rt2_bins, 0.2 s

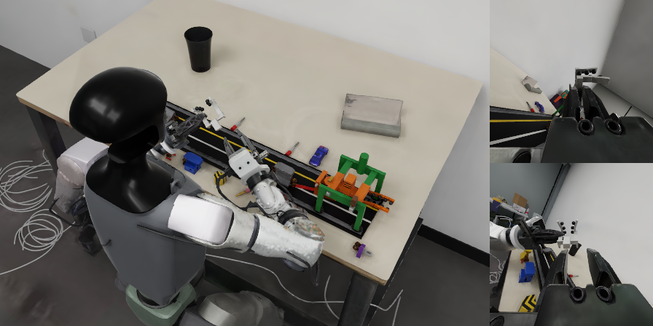R 282 6 152, 42 86 29, 72 -51 47, 27. L 298 105 154, 69 -53 49, -67 -20 71, 7. Camera -354 -464 923, 56 39 -73, 57 -82 0

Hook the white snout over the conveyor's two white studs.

0 128 134 127 133 123 127 176 128 128 128 128 127 127 255
